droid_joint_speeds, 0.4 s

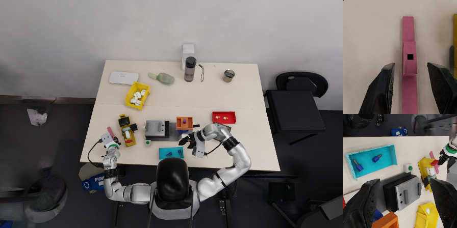R joints -111 -81 85 -3 42 -53 71, 205 -59 230, -19 65 -74, 14 76 64, 56. L joints -13 55 18 -2 -75 48 34, 311 369 44, 69 34 -64, 45 -89 2, 36. Camera 2 0 1058, 41 0 -91, -4 -100 -2

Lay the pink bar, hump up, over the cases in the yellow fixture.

[0.00, 0.00, 0.00, 0.00, 0.00, 0.00, 0.00, 0.31, -0.21, -0.02, -0.20, 0.31, 0.20, -0.11, -0.16, 0.56]
